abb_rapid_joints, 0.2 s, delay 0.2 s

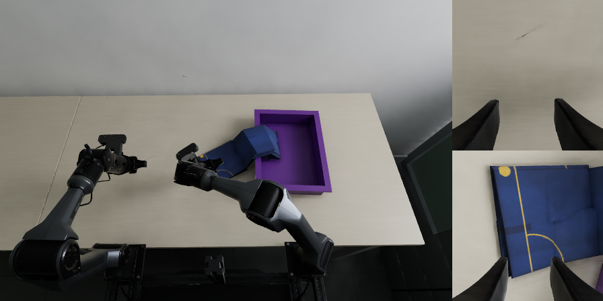R joints 61 127 -95 -30 67 51, 299 32 99, 44 -22 -87, 31 -87 38, 35. L joints -2 74 -47 0 47 -2, 282 298 170, 36 1 -93, 2 -100 0, 45. Camera -102 -39 968, 49 0 -87, 0 -100 -1
T_ROB_R: MoveAbsJ [60.9,126.8,-95.2,-30.3,67.0,50.8], vmax, fine, tool0;
T_ROB_R: g_MoveTo 34.7;
T_ROB_L: MoveAbsJ [-1.7,74.3,-47.5,0.2,46.9,-2.4], vmax, fine, tool0;
T_ROB_L: g_MoveTo 45.1;

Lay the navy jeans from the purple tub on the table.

T_ROB_R: MoveAbsJ [62.2,122.0,-92.4,-30.0,66.9,50.8], vmax, fine, tool0;
T_ROB_R: g_MoveTo 36.0;
T_ROB_L: MoveAbsJ [-3.4,74.7,-47.4,1.1,46.7,-4.7], vmax, fine, tool0;
T_ROB_L: g_MoveTo 44.0;
